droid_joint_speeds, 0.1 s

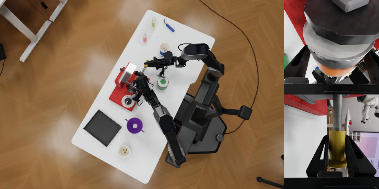R joints 21 126 -42 -72 8 -85, 471 -134 97, 84 48 -25, 28 -1 96, 24. L joints -36 132 -110 28 2 -117, 451 22 113, 51 -33 -80, 84 -3 55, 80. Camera 254 331 1357, 11 -20 -97, -89 -46 -1

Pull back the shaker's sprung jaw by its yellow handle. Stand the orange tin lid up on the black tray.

[0.00, -0.03, -0.03, 0.11, 0.00, 0.00, 0.91, -0.18, -0.40, -0.08, 0.50, 0.13, -0.13, 0.28]
